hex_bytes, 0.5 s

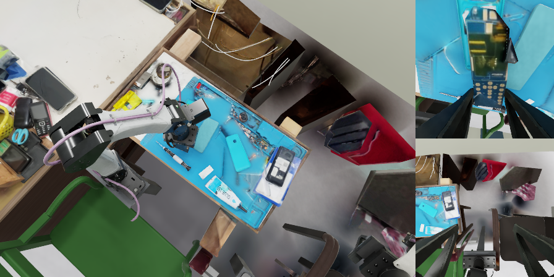R 383 648 -104, 31 87 38, 76 1 -65, 90. L -81 921 223, 4 100 -4, 97 -5 -24, 50. Camera 963, 0 97 24, 100 0 0

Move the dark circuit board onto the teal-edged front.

80080080080080080000071F9098378627EA9DA7B2
